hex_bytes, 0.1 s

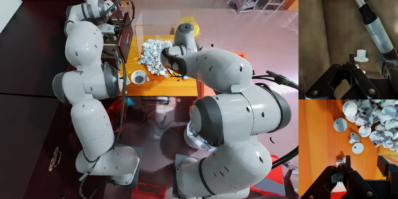R 132 754 564, 0 99 17, -1 -17 99, 57. L -290 638 742, 2 98 20, -100 0 10, 47. Camera 845, -6 92 38, 100 7 0

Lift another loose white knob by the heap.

8038078138187FC8115A37FF8007DF7FE7EE8007BD
